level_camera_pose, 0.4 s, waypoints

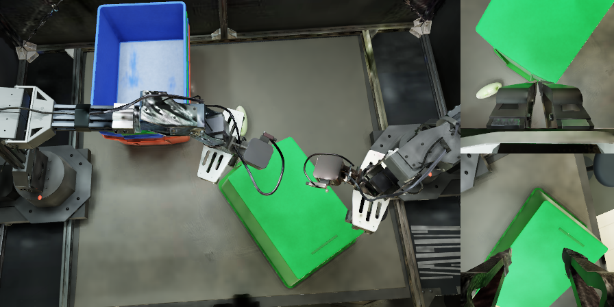R 245 825 158, -8 99 -6, -33 -9 -94, 59. L -1 854 267, 32 95 -5, -37 8 -93, 0. Camera 1061, -1 95 31, 100 1 0
R561706289492599494467491406059 L500713317532595495463508407000

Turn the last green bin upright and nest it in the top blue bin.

R562709298487596474495473404061 L496717306533594507486512402000
